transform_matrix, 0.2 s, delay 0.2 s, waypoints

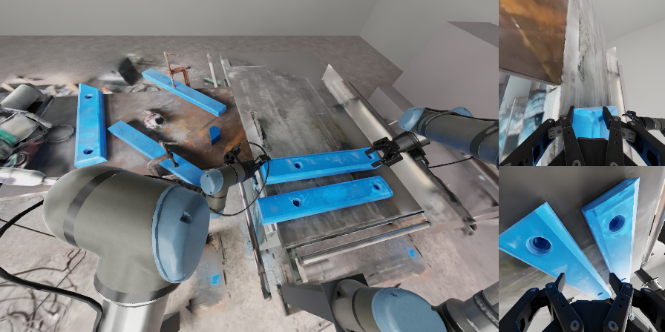R 486 -667 104, 1 58 -81, -89 38 26, 88. L 564 -203 54, 47 -78 -42, 2 -47 88, 60. Camera 151 8 705, 52 -18 -84, -19 -98 9
right matrix: -0.458 -0.889 0.015 0.486 -0.718 0.379 0.584 -0.667 -0.525 0.257 -0.812 0.104; gripper: 0.088
left matrix: 0.882 0.015 0.472 0.564 0.423 -0.469 -0.775 -0.203 0.209 0.883 -0.420 0.054; gripper: 0.060

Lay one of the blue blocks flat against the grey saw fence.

right matrix: -0.145 -0.989 0.036 0.481 -0.851 0.143 0.505 -0.653 -0.504 0.043 -0.863 0.104
left matrix: 0.882 0.015 0.471 0.566 0.422 -0.469 -0.776 -0.225 0.209 0.883 -0.420 0.053; gripper: 0.021
